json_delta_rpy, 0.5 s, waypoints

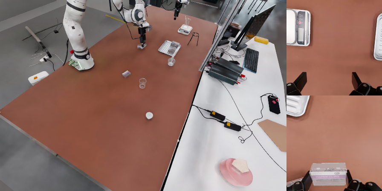R 352 -46 81, 30 -20 -93, 19 -95 26, 67. L 501 471 203, 5 3 -100, 3 -100 -3, 89. Camera 860 -1152 860, -22 55 -81, 89 46 7

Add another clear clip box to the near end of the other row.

{"right": {"position": {"x": 133.1, "y": 120.7, "z": -3.4}, "rotation": {"roll": 16.2, "pitch": -30.8, "yaw": -12.5}, "grip": 0.31}, "left": {"position": {"x": -17.2, "y": -2.9, "z": 8.1}, "rotation": {"roll": -1.7, "pitch": 3.2, "yaw": -3.1}}}
